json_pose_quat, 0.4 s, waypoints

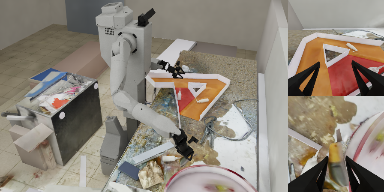R 629 -647 90, 31 17 -94, 77 -63 14, 47. L 394 247 158, 94 0 -34, 0 -100 0, 89. Base. Head 0 54. Camera 744 -1789 1322, -28 78 -56, 94 34 0
{"right": {"position": [0.629, -0.647, 0.090], "rotation": [0.007, -0.884, -0.432, -0.180], "gripper": 0.047}, "left": {"position": [0.394, 0.247, 0.158], "rotation": [0.001, -0.819, -0.002, -0.573], "gripper": 0.089}, "base": [0.000, 0.000, 0.000], "head": [0.000, 0.950]}

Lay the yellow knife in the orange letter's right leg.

{"right": {"position": [0.626, -0.611, 0.107], "rotation": [0.003, -0.870, -0.466, -0.158], "gripper": 0.002}, "left": {"rotation": [0.001, -0.820, -0.002, -0.573]}, "base": [0.000, 0.000, -0.001]}
